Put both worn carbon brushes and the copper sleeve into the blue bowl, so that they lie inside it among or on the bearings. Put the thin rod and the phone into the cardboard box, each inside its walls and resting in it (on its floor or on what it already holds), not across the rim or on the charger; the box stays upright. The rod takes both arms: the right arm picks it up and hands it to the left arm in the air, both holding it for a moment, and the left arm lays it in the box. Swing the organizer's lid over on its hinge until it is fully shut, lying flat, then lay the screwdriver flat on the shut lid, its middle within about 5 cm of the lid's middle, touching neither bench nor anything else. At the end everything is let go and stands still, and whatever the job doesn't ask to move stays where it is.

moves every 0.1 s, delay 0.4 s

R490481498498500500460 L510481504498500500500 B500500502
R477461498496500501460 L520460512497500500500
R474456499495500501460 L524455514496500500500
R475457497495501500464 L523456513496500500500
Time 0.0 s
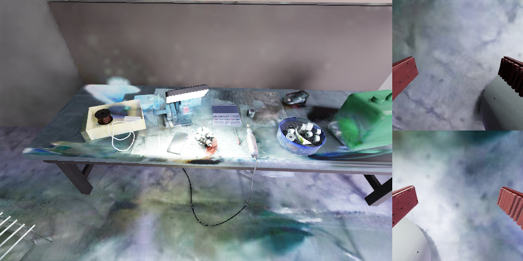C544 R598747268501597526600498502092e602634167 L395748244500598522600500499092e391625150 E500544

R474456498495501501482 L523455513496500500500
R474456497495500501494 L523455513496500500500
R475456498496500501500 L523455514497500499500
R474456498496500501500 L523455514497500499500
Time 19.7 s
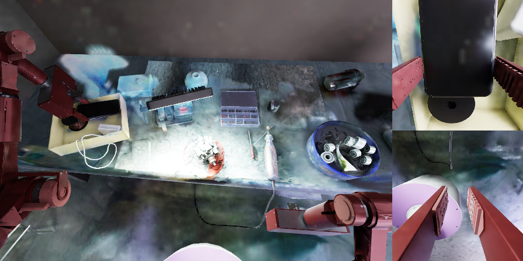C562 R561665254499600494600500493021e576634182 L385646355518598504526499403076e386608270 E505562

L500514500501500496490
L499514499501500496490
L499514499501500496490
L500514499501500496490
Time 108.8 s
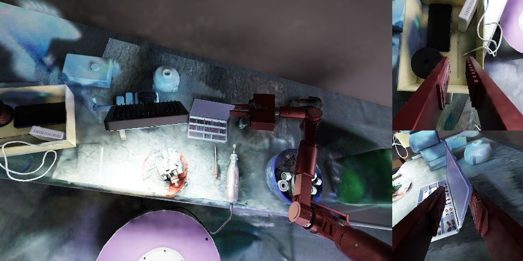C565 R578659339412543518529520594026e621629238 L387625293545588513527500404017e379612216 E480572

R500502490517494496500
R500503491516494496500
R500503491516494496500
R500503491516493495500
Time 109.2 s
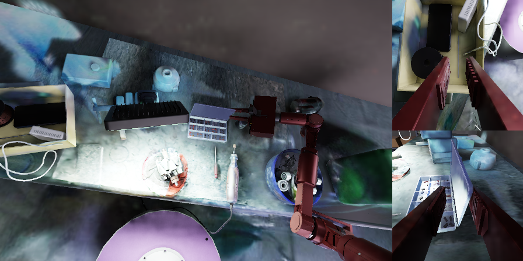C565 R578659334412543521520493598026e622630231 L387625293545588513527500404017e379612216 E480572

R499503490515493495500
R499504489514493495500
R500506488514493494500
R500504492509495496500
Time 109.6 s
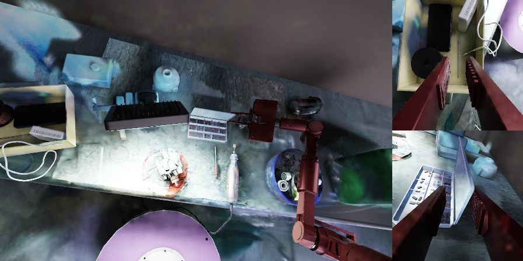C565 R578660330413543523509467594026e622630224 L387625293545588513527500404017e379612216 E480572

R499505492508495497500
R499508490512493495500
R500506492508496497500
R500507493507496497500
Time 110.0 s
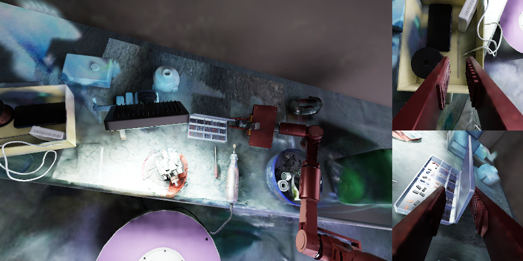C565 R578662325414545523496448585026e624630219 L387625293545588513527500404017e379612216 E480572

R500509492511494496500
R499509492509495496500
R499510493509495496504
R500511493511494496500
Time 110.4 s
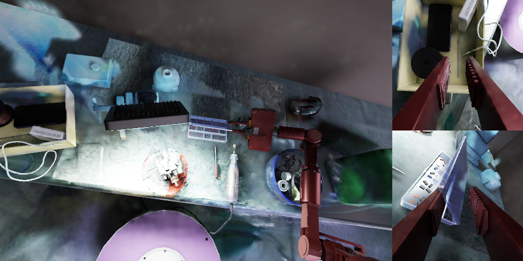C565 R577665322414546523486437576026e624629216 L387625293545588513527500404017e379612216 E480572

R500511494509495496500
R504506496504498498500
R508501498e515496498
R510498501e519495501
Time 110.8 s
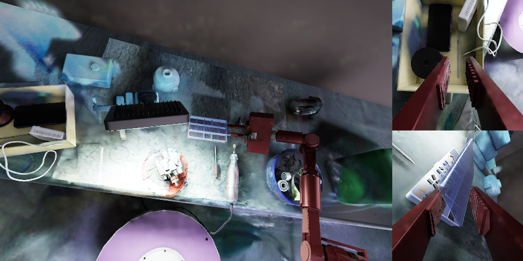C565 R577669319415548523475427563028e625628212 L387625293545588513527500404017e379612216 E480572

R513497503
R507498502
R506481503
R509464505
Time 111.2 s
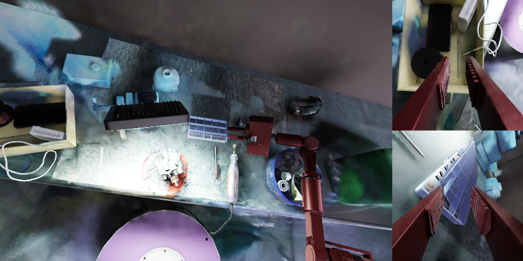C565 R579670318416549523472424558029e628627210 L387625293545588513527500404017e379612216 E480572

R499460490493501499500e518493497
R488460474485502498500e516493490
R492479482492500498500
R499496497
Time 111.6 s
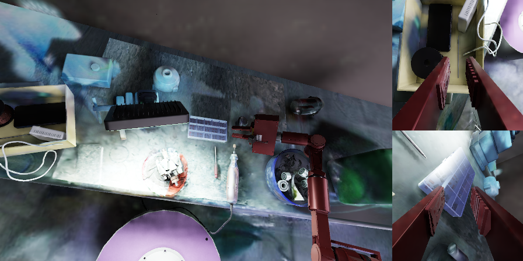C565 R583665318416549523472424559029e632626211 L387625293545588513527500404017e379612216 E480572

hold
hold
hold
R499501499499500500500e500500500
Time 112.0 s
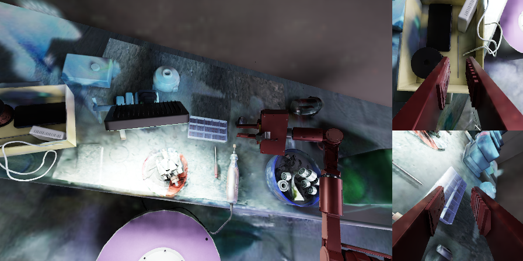C565 R580652313417552518472432568029e637624210 L387625293545588513527500404017e379612216 E480572

R497502497495501499500e501500501
R495504495491503497500e501500503
R493507493488504496500e501500503
R492508492486505495500e502500505
R493508492485506494500e503500506
R494508491485506493500e502500506
R494508491486507493500e502500506
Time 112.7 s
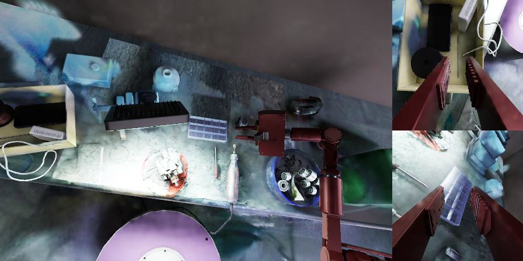C565 R579654311419557515473441576029e637624210 L387625293545588513527500404017e379612216 E480572

R495508493488507494500e502500504
R497507494490506494500e502500504
R499504496492505495500e502500504
R500502498496503497500e501500502
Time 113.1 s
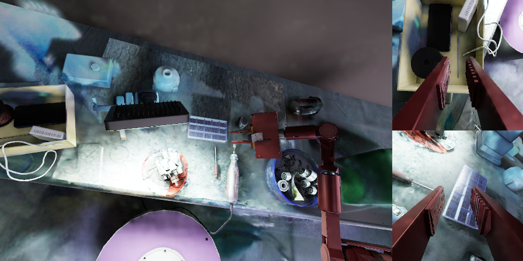C565 R576658307426567508477463590029e638624212 L387625293545588513527500404017e379612216 E480572

Re500500499
hold
hold
hold
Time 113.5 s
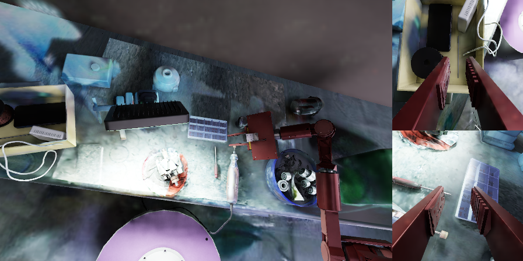C565 R575660305432573505483478596029e639624214 L387625293545588513527500404017e379612216 E480572

hold
R499500499e500500500
R498501498498501500500e499500500
R497503497496502499500e499501501
R497504496495503498500e499501501
R496504495494504498500e499501501
R494505494493505497500e499501502
R494506493492506496500e499501502
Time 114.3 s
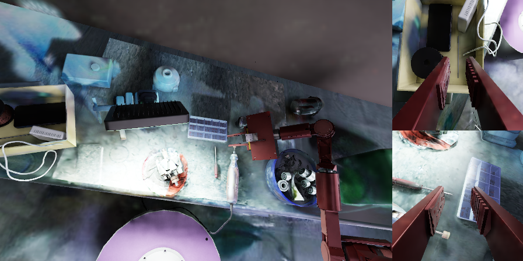C565 R575660304433574504484480597029e639624214 L387625293545588513527500404017e379612216 E480572

R493506492491507496500e499501503
R493507491490508495500e498501503
R493508490490509494500e498501504
R493507490489510494500e498501504
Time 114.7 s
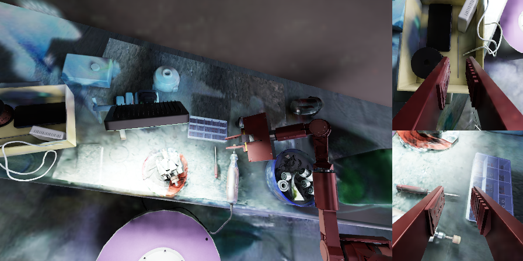C565 R573663302436577501491491599029e639625215 L387625293545588513527500404017e379612216 E480572

R494508489489510493500e498502505
R494508489490511492500e498502504
R494508489490513492500e498502504
R495508490490514492500e498502505
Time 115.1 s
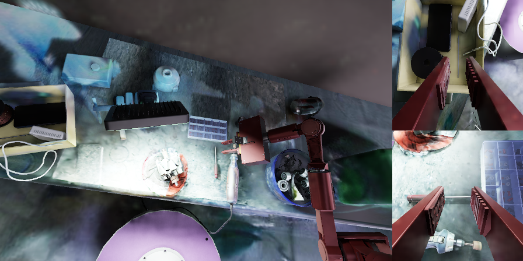C565 R570666298443582497505508600029e638625216 L387625293545588513527500404017e379612216 E480572

R495507490490514491500e498502506
R496507490491514490500e498502506
R497506490492515490500e498501505
R497506491493516491500e498501504
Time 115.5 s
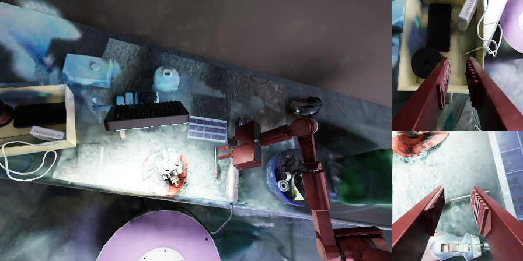C565 R567669293452587493527522594029e637626218 L387625293545588513527500404017e379612216 E480572

R498506492494516491500e499501505
R499505491494516490500e498501505
R499504492495517490500e498502506
R500504494497517491500e499501505
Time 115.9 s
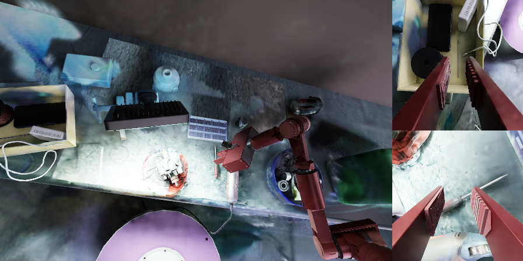C565 R566672289463592490552529580029e636627220 L387625293545588513527500404017e379612216 E480572

R501504494498516491500e499501504
R500503494498516491500e498501505
R500502496499516492500e498501506
R501501497500516493500e499501505
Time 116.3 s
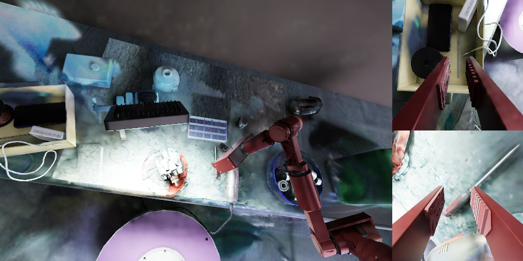C565 R565675285475596491575526561029e635627222 L387625293545588513527500404017e379612216 E480572

R502501496500515493500e499501504
R501501497501513494500e498501504
R501501498501513494500e499501504
R502500498501512495500e499501504
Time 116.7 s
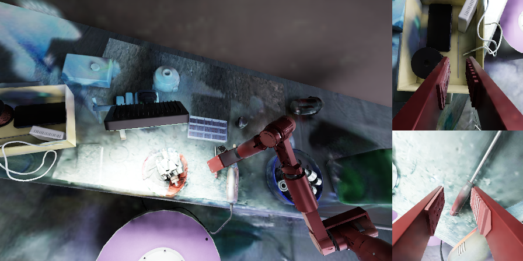C565 R566676283485599494591516538029e635628224 L387625293545588513527500404017e379612216 E480572

R501499499502510496500e500500503
R501500499502509496500e500500503
R501500499501508497500e499500502
R501500499501506498500e499500501
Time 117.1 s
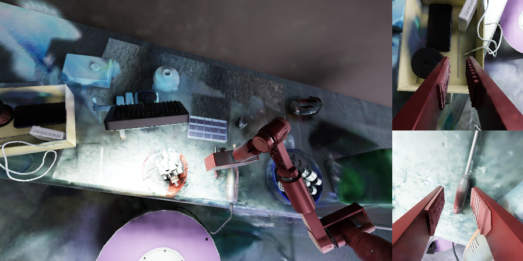C565 R566676282494600497598506517029e634628226 L387625293545588513527500404017e379612216 E480572

R500500499501504499500e500500501
Re500500501
Re500500501
hold
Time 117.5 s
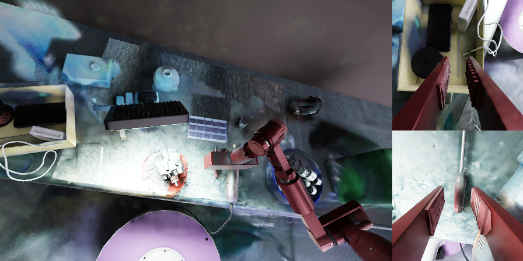C565 R567676281499600500600501504029e634628227 L387625293545588513527500404017e379612216 E480572

hold
hold
hold
R502505498500501499500
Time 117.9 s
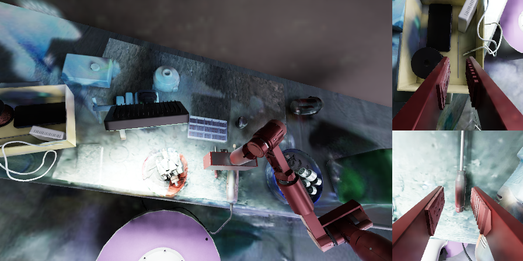C565 R567676281499600500600501501029e634628227 L387625293545588513527500404017e379612216 E480572

R503510495500502499500
R502507496
R501508498
R500513500
R500513500
R500506500500500500479
R500501500500500500479
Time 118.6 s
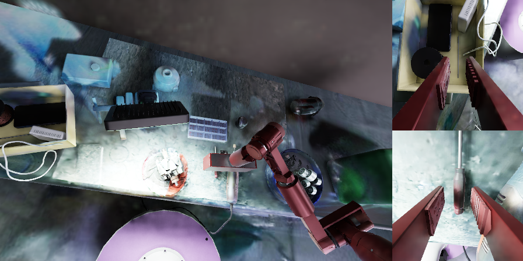C565 R567679280500600501600500499029e635628226 L387625293545588513527500404017e379612216 E480572

R500501500500500500494
R501501500500500500495
R500500500500500500495
R500488500
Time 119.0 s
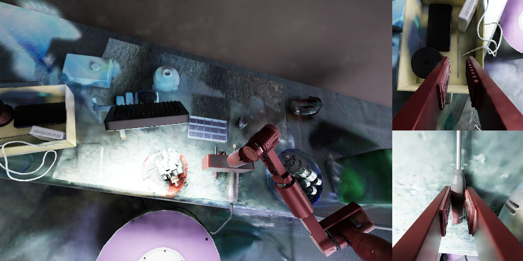C565 R567683280500600501600500499014e635628224 L387625293545588513527500404017e379612216 E480572

R500476500
R499472519501492500490
R499471539503485500490
R499483527503491500504
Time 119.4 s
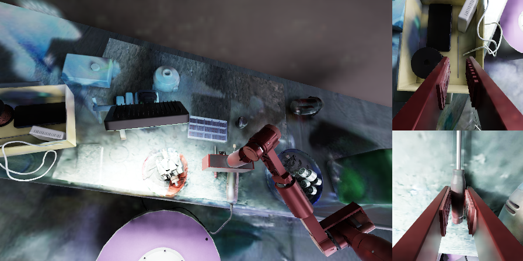C565 R568682280500600501600500499014e635628226 L387625293545588513527500404017e379612216 E480572

R499496507
R500500499499500500490
hold
R500500501500500500504
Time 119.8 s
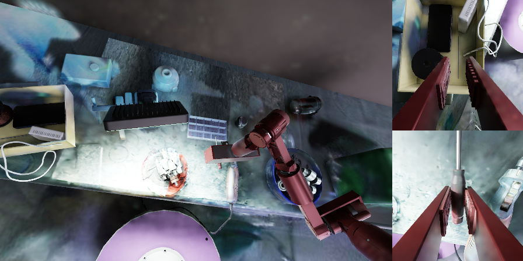C565 R567671289500600503599499512014e634628235 L387625293545588513527500404017e379612216 E480572

hold
R500500501500500500490e500500499
R500500503501498500490e498501500
R499499506501495500504e496501500
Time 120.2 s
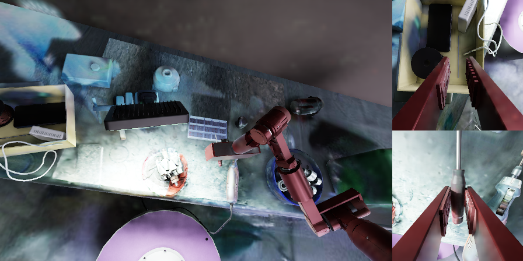C565 R567671290500600503599499512014e634628236 L387625293545588513527500404017e379612216 E480572

R499499510501494500500e493502502
R499499513501492500490e491502503
R499499515501490500490e489503503
R498498517501490500504e487503504
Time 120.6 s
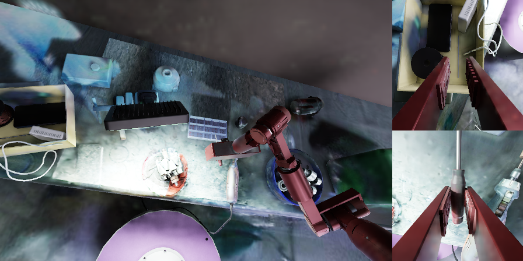C565 R567671291501600503599499515014e633628236 L387625293545588513527500404017e379612216 E480572

R498498518501488499500e486503505
R499498519501486499490e485503505
R499498519501486500490e484503504
R499499519501485500504e483503504
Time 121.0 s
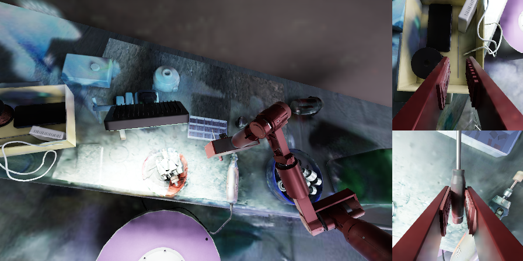C565 R567671296500600505596499529014e629629237 L387625293545588513527500404017e379612216 E480572

R500499519500485499500e482502505
R500499518500484499490e481502506
R499499518500483499490e481502505
R499500516499484499504e481501505
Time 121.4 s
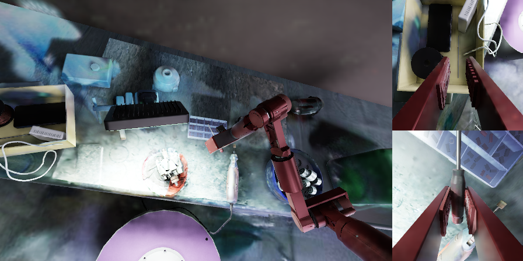C565 R567670304500600506587497549014e623630239 L387625293545588513527500404017e379612216 E480572

R499500515499484499500e481501505
R500501513499484499490e482501504
R500501511499484500490e483500504
R499501510498485500504e484500504
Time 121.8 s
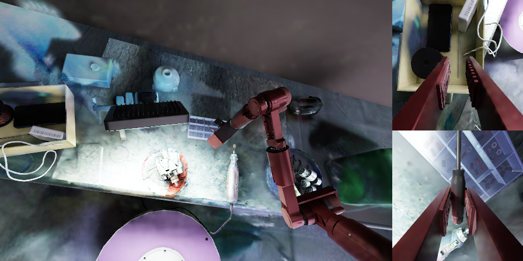C565 R567670312500600506571496570014e615631241 L387625293545588513527500404017e379612216 E480572

R499502509498486499500e484499504
R499502508499486500490e485499503
R499502506498487500490e487499502
R499502504498489500504e489499503
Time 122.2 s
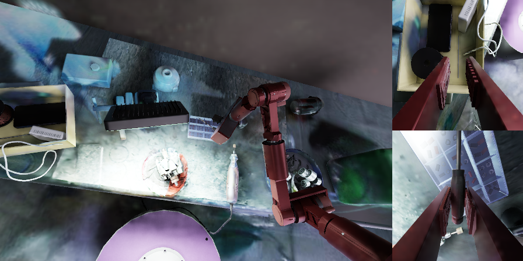C565 R567670318500600504551497586014e608631243 L387625293545588513527500404017e379612216 E480572

R498501504499491500500e491499502
R499501502499493500490e492499501
R499501502499495501490e494499501
R499501501499497500504e497500501
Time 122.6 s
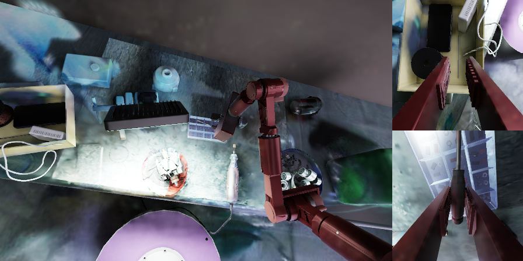C565 R567671321500600501531499595014e602631244 L387625293545588513527500404017e379612216 E480572

Re499500500
R500500500500500500490
hold
R500500500500500500504
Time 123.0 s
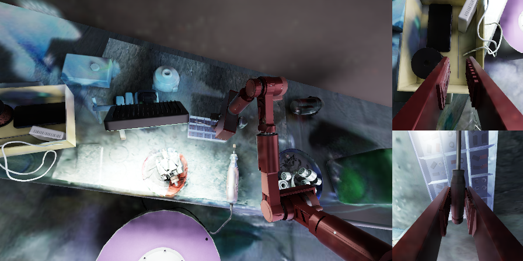C565 R567672322500600500522501598014e599631245 L387625293545588513527500404017e379612216 E480572

hold
R500506500500500500490
R500512499
R500512498500500500504
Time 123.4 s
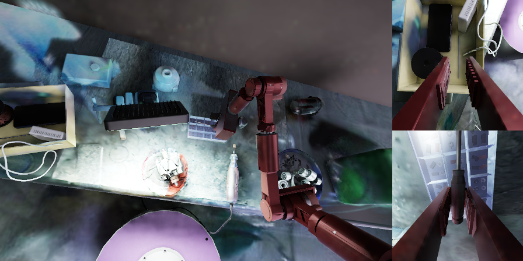C565 R567672322500600499522501598014e598631245 L387625293545588513527500404017e379612216 E480572

R500509499
R500508500500500500490
R500504500500500500514
hold
